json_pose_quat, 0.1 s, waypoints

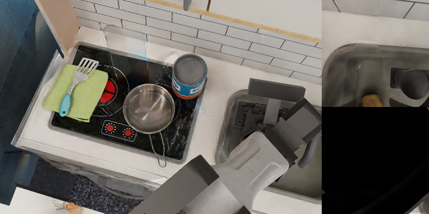R 374 -241 -26, 49 1 -87, 8 -100 3, 60. Camera 164 -102 814, 27 7 -96, 26 -97 0
{"arm": {"position": [0.374, -0.241, -0.026], "rotation": [0.003, 0.967, 0.041, 0.252], "gripper": 0.060}}

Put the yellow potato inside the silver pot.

{"arm": {"position": [0.368, -0.238, -0.034], "rotation": [0.000, 0.970, 0.030, 0.241], "gripper": 0.061}}
